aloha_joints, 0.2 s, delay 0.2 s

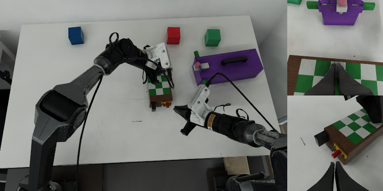R joints 10 89 -17 -59 -43 22, 253 -122 71, 49 66 -57, 81 -59 1, 0. L joints -32 130 -103 -43 49 73, 405 -80 80, 9 -62 -78, -99 -14 -1, 0. Camera 0 -1 853, 37 -1 -93, -3 -100 0
[-0.567, 2.273, -1.805, -0.747, 0.847, 1.271, 0.00, 0.173, 1.550, -0.291, -1.037, -0.754, 0.391, 0.00]

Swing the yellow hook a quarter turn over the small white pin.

[-0.568, 2.282, -1.791, -0.757, 0.829, 1.292, 0.00, 0.258, 1.630, -0.336, -0.897, -0.747, 0.318, 0.00]
